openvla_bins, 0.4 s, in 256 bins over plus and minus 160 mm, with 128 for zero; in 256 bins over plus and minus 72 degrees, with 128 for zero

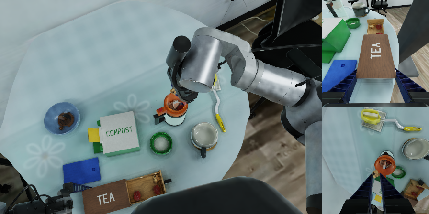R 49 -55 740, -7 11 99, 44 89 -7, 23. L -235 329 779, 79 2 61, 26 89 -37, 92. Camera 867, 0 -38 -92

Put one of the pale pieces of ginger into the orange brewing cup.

127 131 134 128 128 128 24 128 128 128 128 128 128 195
